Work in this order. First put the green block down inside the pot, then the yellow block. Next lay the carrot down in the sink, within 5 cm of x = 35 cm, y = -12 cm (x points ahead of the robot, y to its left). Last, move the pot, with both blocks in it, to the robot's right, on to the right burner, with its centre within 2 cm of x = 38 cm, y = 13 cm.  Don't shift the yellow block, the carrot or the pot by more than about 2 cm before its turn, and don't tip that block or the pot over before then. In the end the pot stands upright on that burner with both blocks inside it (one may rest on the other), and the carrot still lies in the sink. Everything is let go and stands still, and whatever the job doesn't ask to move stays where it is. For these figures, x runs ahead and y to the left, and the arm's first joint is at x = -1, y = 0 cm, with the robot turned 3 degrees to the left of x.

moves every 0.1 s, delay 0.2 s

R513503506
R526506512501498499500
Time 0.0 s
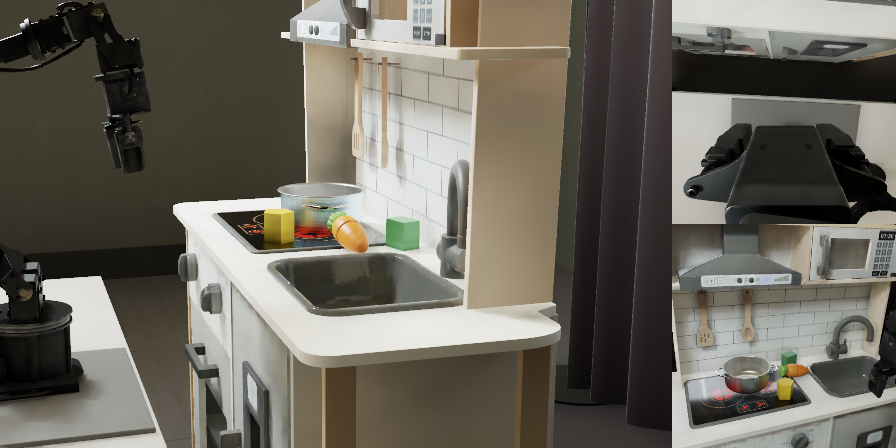C512 R443546554515599502465504594051

R543510521502495499500
R555513526502493498500
R560515529502493499500
R559516530503493499500
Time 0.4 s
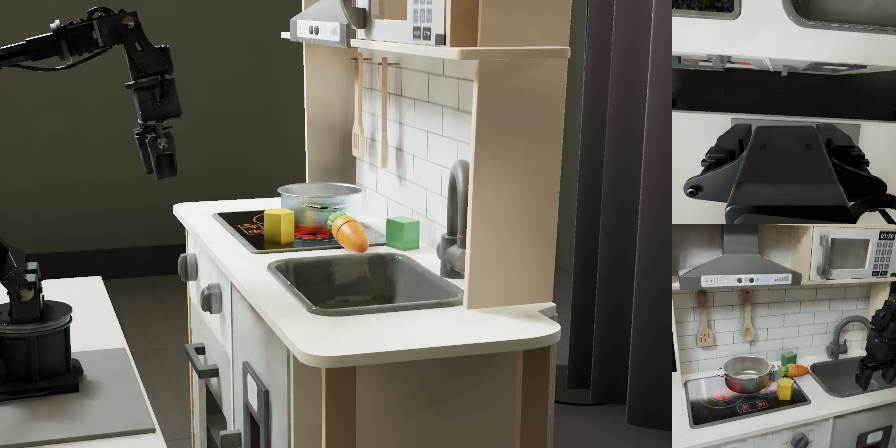C512 R461550561519598504463504593051

R559517530503493499500
R559517530502493499500
R560518531502493499500
R560518532502493498500
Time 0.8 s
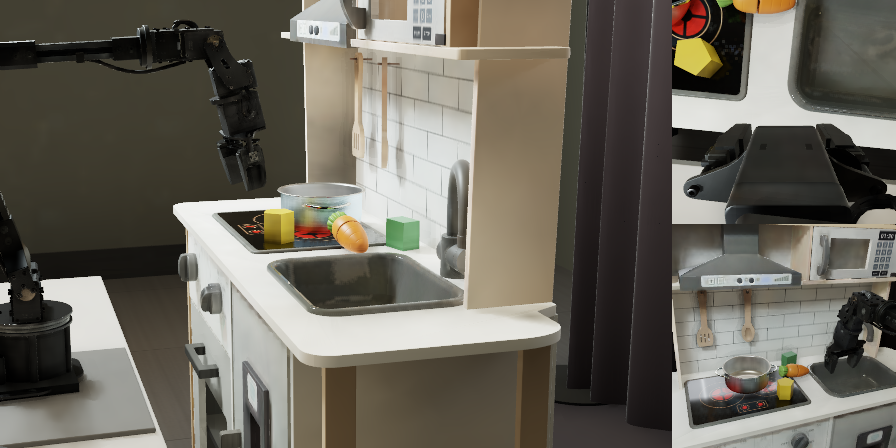C512 R482554569522597508459502591051

R560519531502493498500
R559520532503492498500
R554520529503493498500
R548520527502494499500
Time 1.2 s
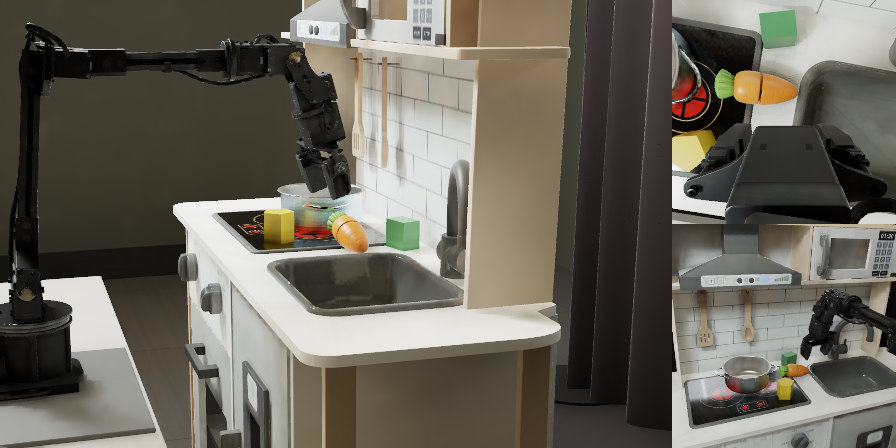C512 R509559581526595514452500588051

R535516521501496500500
R523514517500497501500
R510509511500497501500
R502506508500497501500
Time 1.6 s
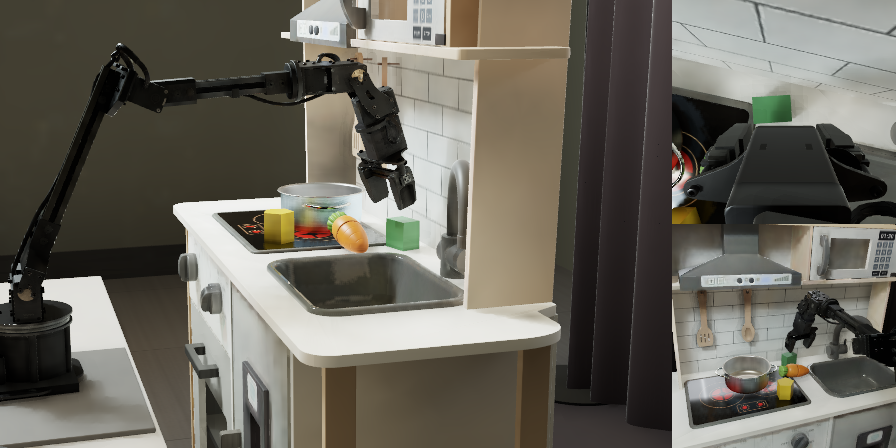C512 R522562587529594517450500587051

R500503506
R499501506
R499501506
R499501506
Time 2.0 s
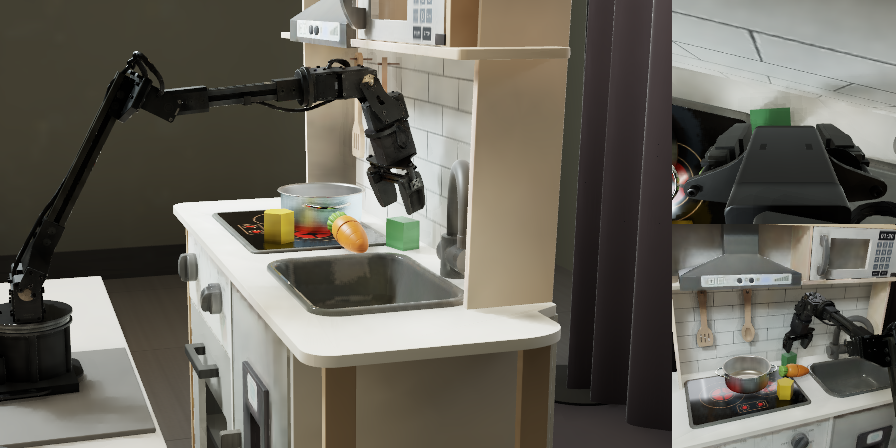C512 R523563587528594516450500587051

R499502504
R499501502
hold
hold
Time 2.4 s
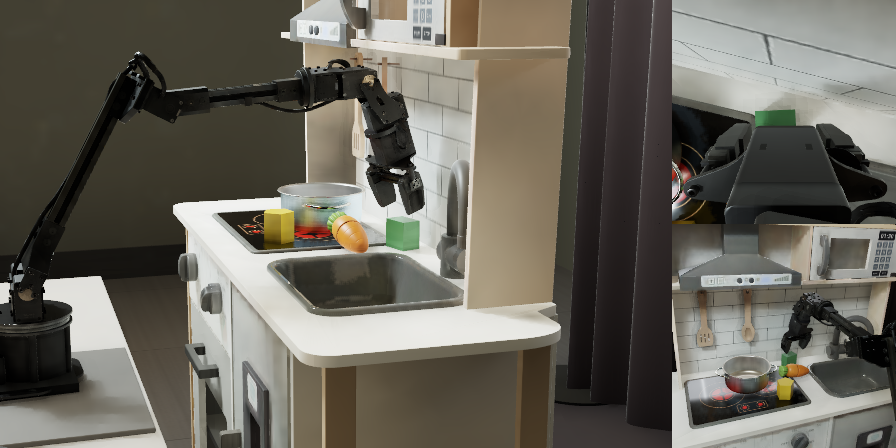C512 R523563589528595517448500586051

R502511503
R503522505
R503524505
R502521503
R502513502
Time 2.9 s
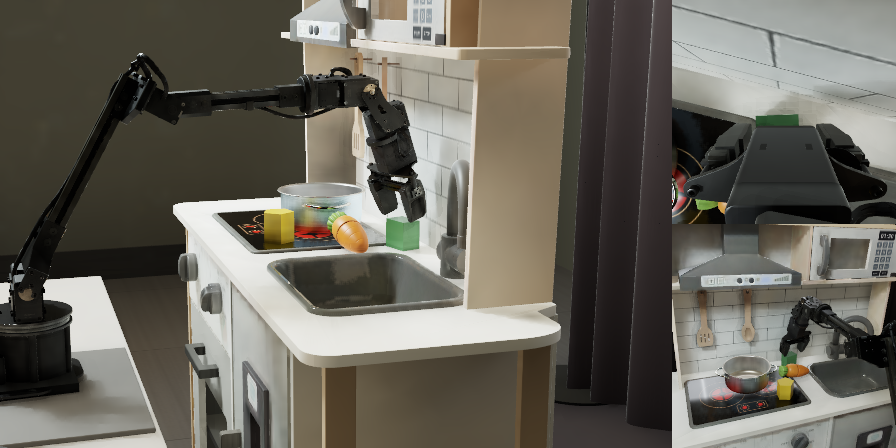C512 R523569590527595517448500585051

R501509501
R500505500500500499460
R500503500500500500460
R500501500500500500463
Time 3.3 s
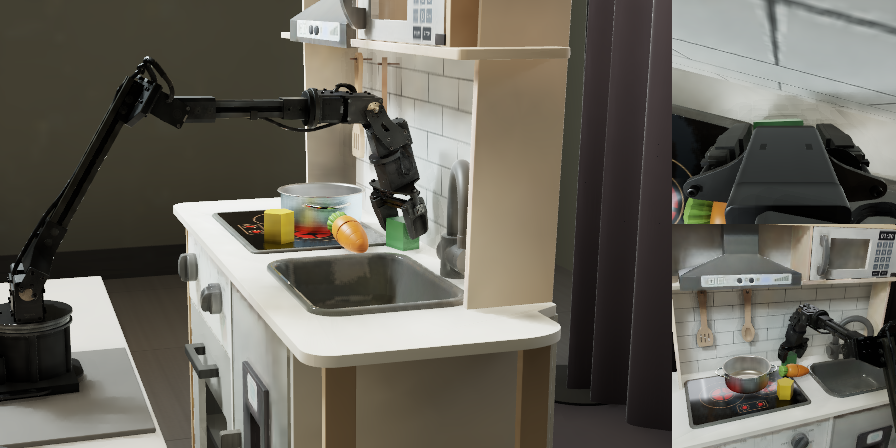C512 R524572591527595517448500585037

R500501500500500500464
R500501500500500500464
hold
R496486501501499498490
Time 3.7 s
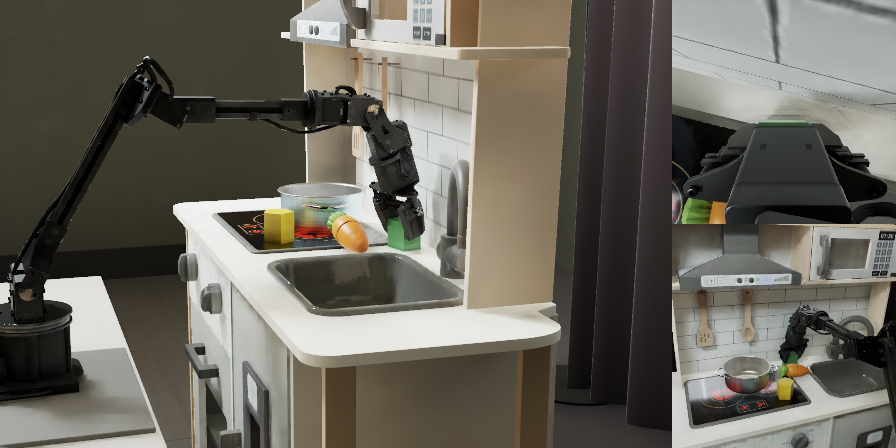C512 R524572591527595517448500585037

R492470502502499497490
R488470506503498496490
R486471509504497494490
R491482507503498496490
R497492503
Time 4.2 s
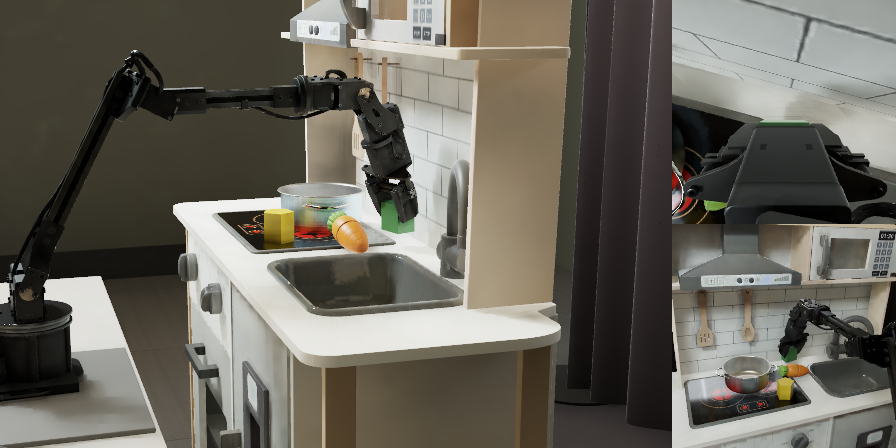C512 R520564593530593521446499584037

R500497500
R500497499
R500497499
R500496499
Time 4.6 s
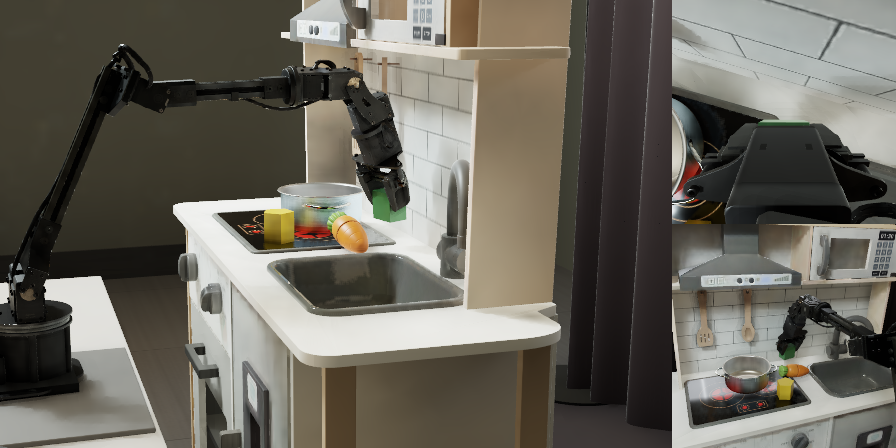C512 R519563594530593522445499583037

R500497499
hold
hold
hold
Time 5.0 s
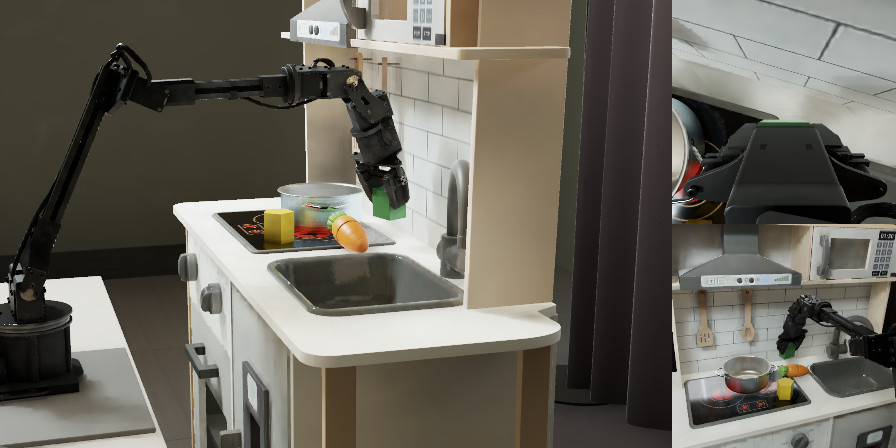C512 R519562594531592522445499583037

hold
R493492506501499498490
R486485513502498496490
R476476527503496496490
R468473537502495496490
R465484544499495500490
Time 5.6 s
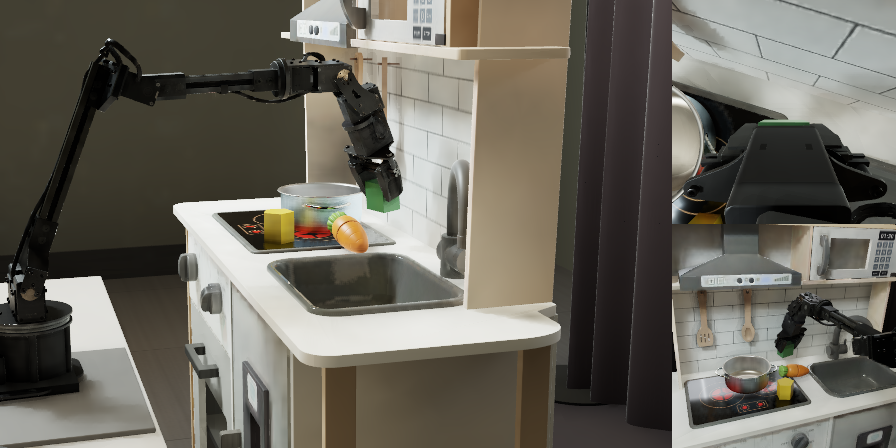C512 R513556600535590527442498581037

R464495548496494504490
R473513545495493506490
R483525541495493505490
R494538529495495504490
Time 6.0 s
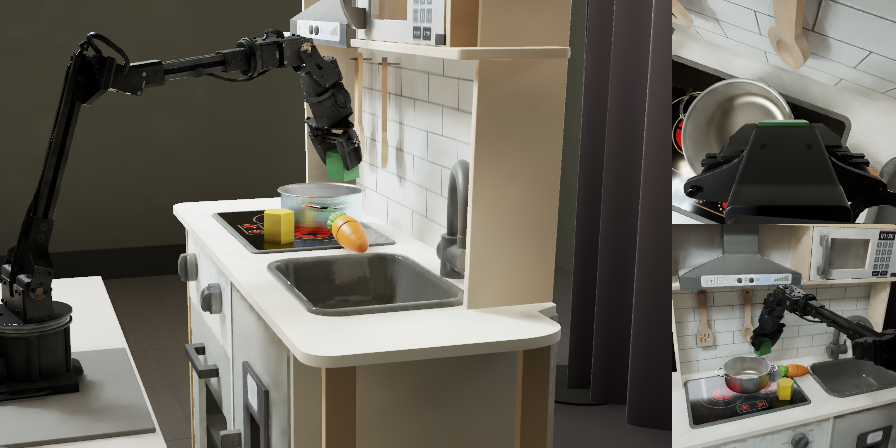C512 R501554618529591528435497576037

R502541520497497502490
R504532511
R502526504
R502517502
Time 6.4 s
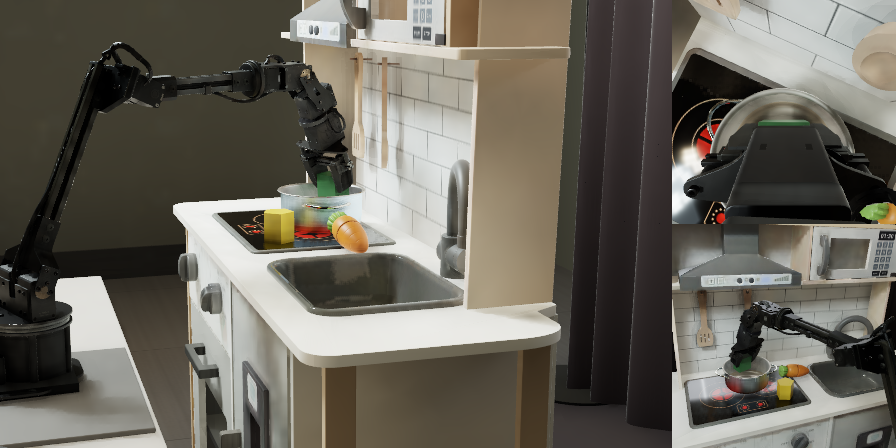C512 R501566625526593527432498574037

R501511502
R500507501499500500514
R500505500499500500510
R500504500499500500507
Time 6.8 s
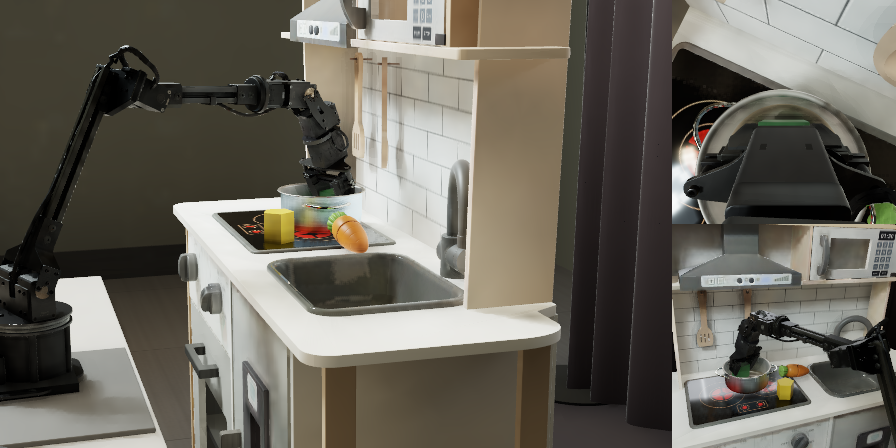C512 R501569625526593527432498574042

R499503500
R500503500
R500503500
R500503500
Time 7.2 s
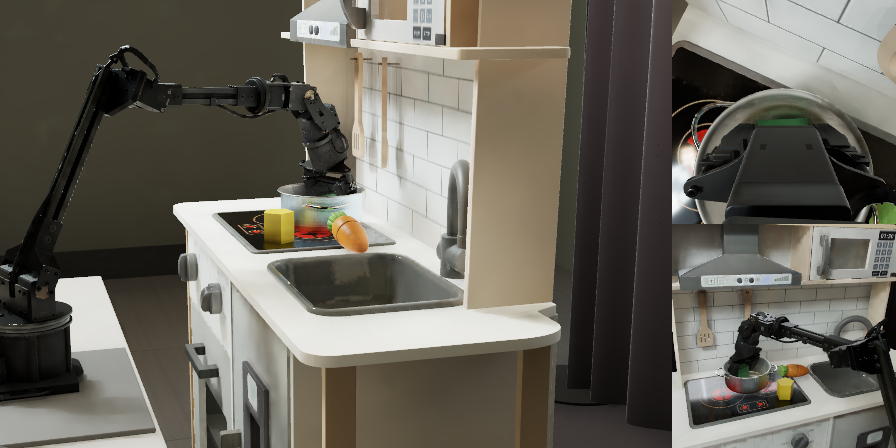C512 R501570625526593527432498574046

R500502500
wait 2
R498487499
R496471497
R492466489499505502500
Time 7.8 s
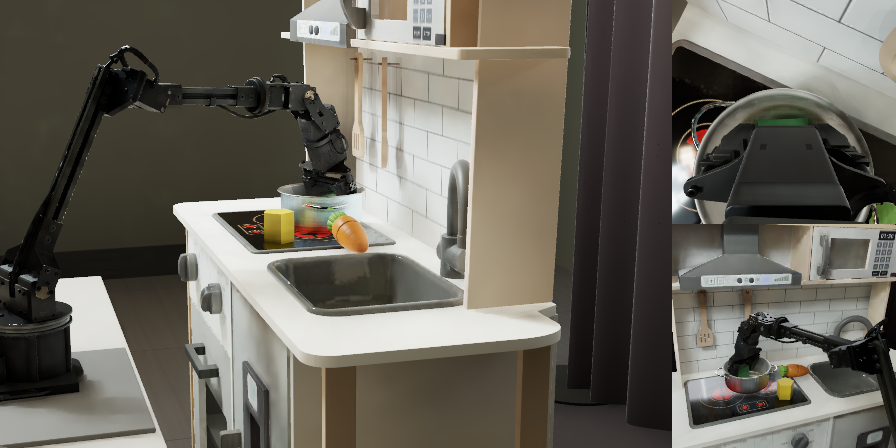C512 R501570625526593526432498573046

R489466484499510503500
R479474466499519505506
R470483450498526506506
R468492445497527506500
